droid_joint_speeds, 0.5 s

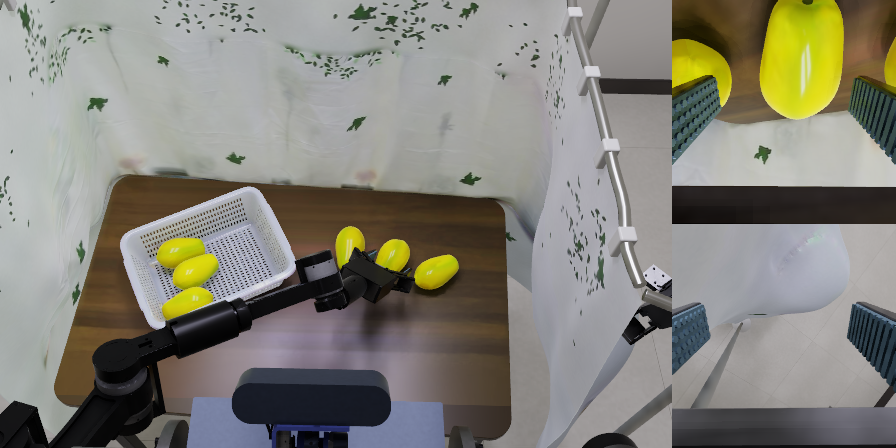R joints 50 -7 -114 99 121 -20, 299 -502 435, 30 -2 -95, 60 -78 20, 84. L joints 25 107 -40 145 -39 -48, 581 -136 63, 62 -38 -69, 51 86 -1, 82. Camera -182 -27 1434, 53 1 -85, 2 -100 0

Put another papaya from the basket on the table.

[0.00, 0.00, 0.00, 0.00, 0.00, 0.00, 0.00, -0.43, -0.60, -0.79, -0.56, -0.69, 0.30, 0.00]
